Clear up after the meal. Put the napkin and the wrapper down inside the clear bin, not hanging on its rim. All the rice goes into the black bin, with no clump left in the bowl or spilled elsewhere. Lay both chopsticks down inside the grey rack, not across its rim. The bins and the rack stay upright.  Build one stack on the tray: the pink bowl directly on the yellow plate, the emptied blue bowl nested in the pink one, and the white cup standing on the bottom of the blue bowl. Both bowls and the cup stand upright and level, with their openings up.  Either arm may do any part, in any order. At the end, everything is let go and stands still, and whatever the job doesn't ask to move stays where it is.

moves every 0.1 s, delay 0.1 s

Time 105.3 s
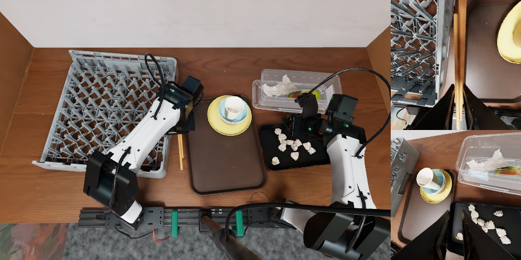C570 R581683328468578554595524522021 L486689320495600505599504509013

L465482518507509496490
L468480520508509495490
L469480523508510494490
L469481525508510494490
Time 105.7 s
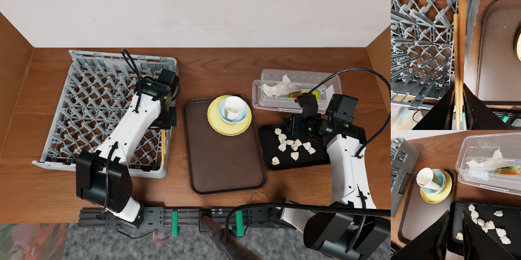C570 R581683328468578554595524522021 L474690324494600504600505505013

L471482526509510494490
L476487524508510494490
L481491522507509495490
L485494519506508495490
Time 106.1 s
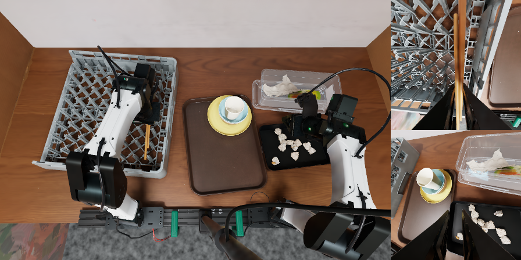C570 R581683328468578554595524522021 L459690329495600505600505499013

L488494517506507495490
L493491514507505495490
L499494511506504495490
L503496508505503495490
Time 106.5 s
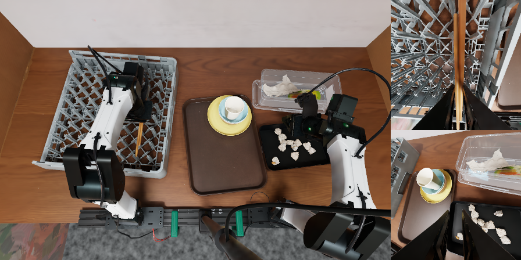C570 R581683328468578554595524522021 L454692332496600506600504494013

L504499506504502495490
L504499506505501495490
L504498507505501495490
L504498506504500495490
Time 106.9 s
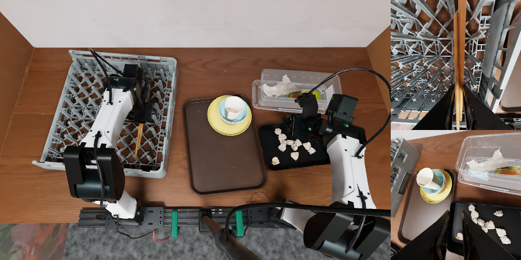C570 R581683328468578554595524522021 L453695332496600506600504492013

L504497507505500495490
L504495507505500495490
L504492507505500495490
L504489508505500495490
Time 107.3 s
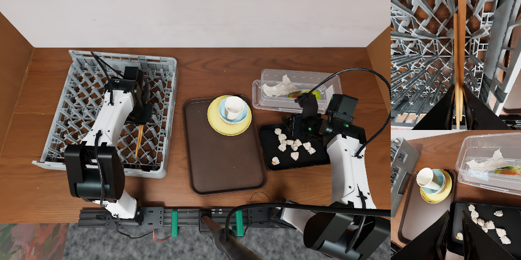C570 R581683328468578554595524522021 L453697332497600506600504492013

L504489508505500496490
L505489508505500496490
L504489508505500496490
L503490506505500497490
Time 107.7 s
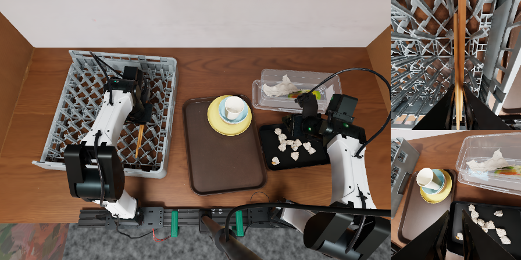C570 R581683328468578554595524522021 L454697332498600506600502493013

L502490506504500498490
L502490504503501499490
L501491504503500500490
L500492502
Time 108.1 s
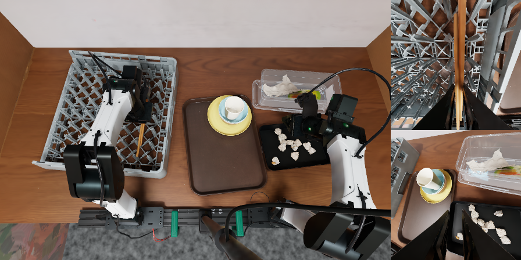C570 R581683328468578554595524522021 L454697333501600508600500492013

L500495500
L500498500
hold
hold
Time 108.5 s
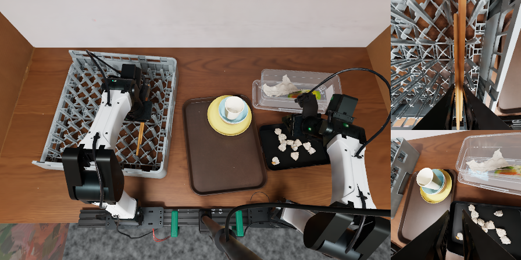C570 R581683328468578554595524522021 L454695334501599510600500492013

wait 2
L506508497501501500490
L512516494502503500490
L509527492500502501490
L506532489497500501490
L500532491495499501490
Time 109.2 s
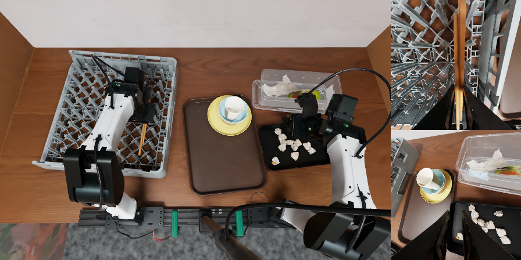C570 R581683328468578554595524522021 L456698334502599514600500490013

L499531491495498501490
L499529491495499501490
L498530490494498501490
L498528491494498501490
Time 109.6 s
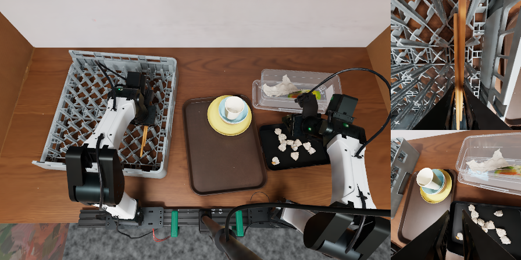C570 R581683328468578554595524522021 L457702334502599515600500490013

L498527491494498501490
L497527491494498501490
L497527491494498501490
L497527491494498501490
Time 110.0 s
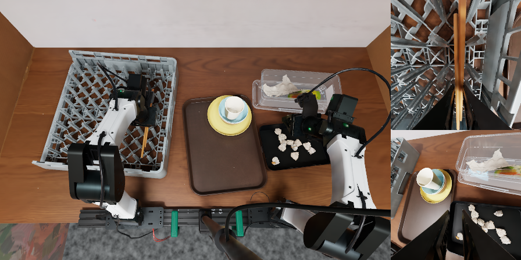C570 R581683328468578554595524522021 L457705334502599515600500491013

L497524490494499501490
L498521490495499501490
L498519490495499501490
L498518490495499501490
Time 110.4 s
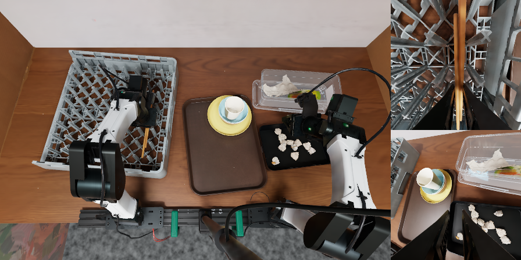C570 R581683328468578554595524522021 L457707334502599514600500491013

L498517491495499501490
L498517491495499501490
L498514492496499501490
L498508495
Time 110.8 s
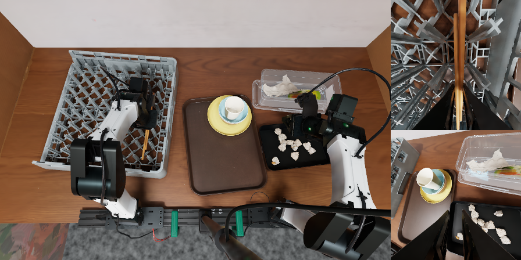C570 R581683328468578554595524522021 L456710333501599512600500491013

L499504498
L500504498
L500503498
L500503498
L500503498
L500503498
L500503498
L500503498
L500503498
L500503498
L500503498499499500514
L500503498499499500509
L500503498499499500507
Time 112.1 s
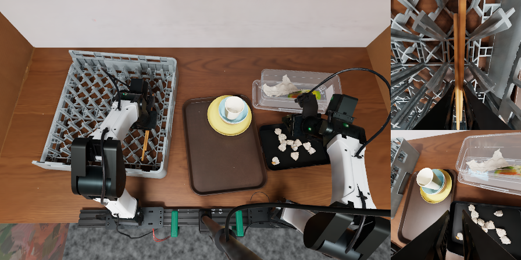C570 R581683328468578554595524522021 L456711333501599511600500491013

L500503498499499500507
L500503498499499500507
L501481506503499499507
L501458514507499499507
L501444509505499499507
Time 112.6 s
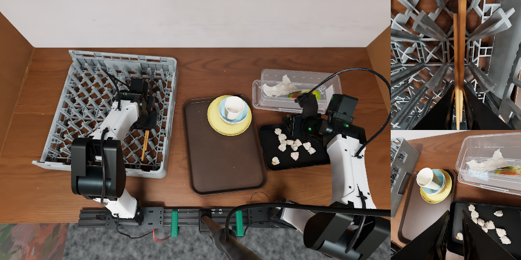C570 R581683328468578554595524522021 L456710332501599511600500492015

L500436504504500499500
L500442503504500499500
L500452505505501499500
L500466506505501499500
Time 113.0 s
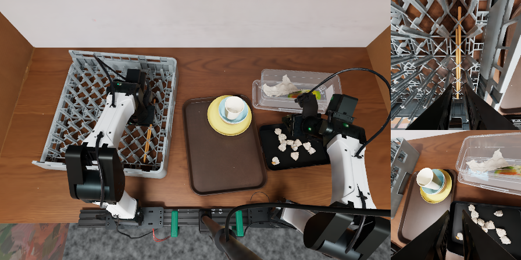C570 R581683328468578554595524522021 L456698331500600506600500493020

L500474507506501499500
L500478507506501499500
L500479507506501499500
L500479507506501499500
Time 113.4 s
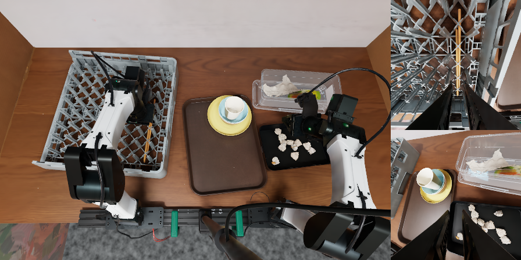C570 R581683328468578554595524522021 L456696331500600505600500493020

L500479507506501499500
L500482506505501499500
L500488503504501500500
L500495501
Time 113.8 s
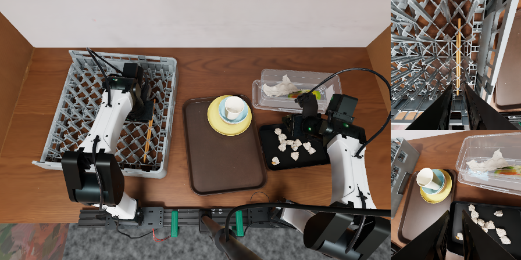C570 R581683328468578554595524522021 L456692332500600509600500493020

hold
hold
hold
hold
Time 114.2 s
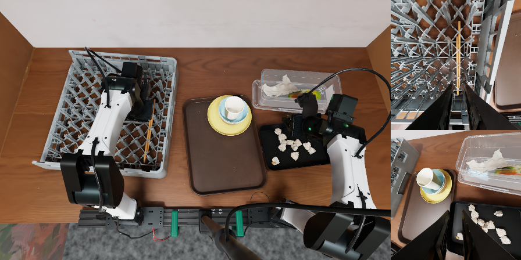C570 R581683328468578554595524522021 L456690332500599511600500493020

hold
hold
hold
hold
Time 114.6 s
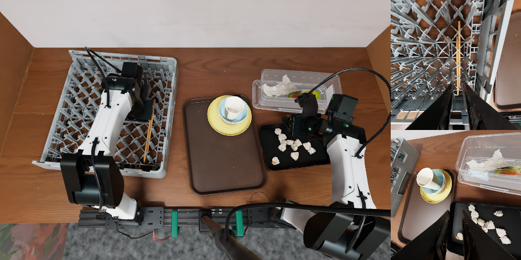C570 R581683328468578554595524522021 L456690332500599511600501492020

hold
hold
hold
hold
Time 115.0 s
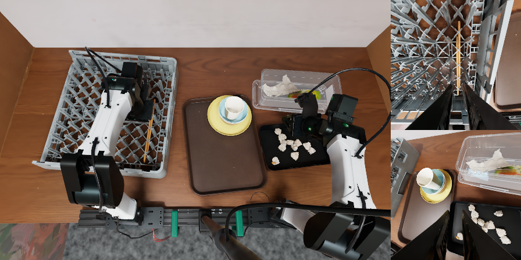C570 R581683328468578554595524522021 L456690332500599511600501492020

hold
hold
hold
hold
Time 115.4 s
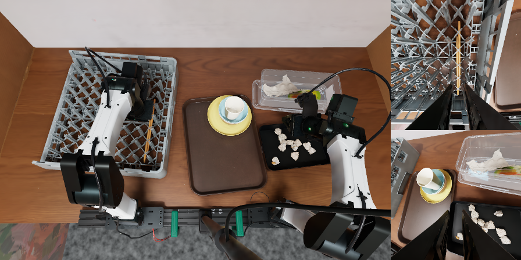C570 R581683328468578554595524522021 L456690332500599511600501492020

done
